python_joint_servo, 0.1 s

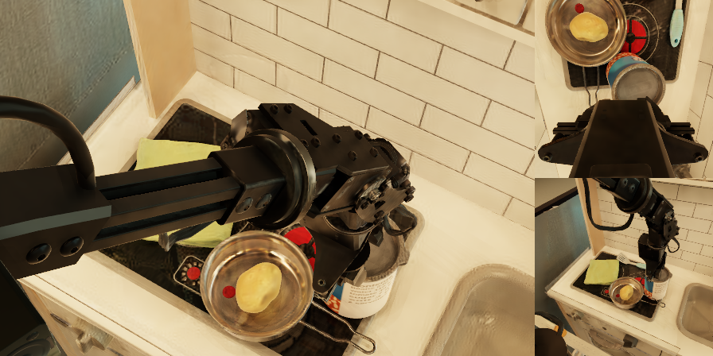R joints -18 2 35 5 41 -114, 276 -84 121, 19 0 -98, 98 3 19, 24. Camera 21 -169 651, 44 28 -85, 54 -84 0
arm.servo_j([-0.306, 0.042, 0.605, 0.095, 0.709, -1.983])
arm.gripper.move(0.024)

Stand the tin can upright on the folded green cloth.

arm.servo_j([-0.304, 0.052, 0.611, 0.092, 0.714, -1.979])
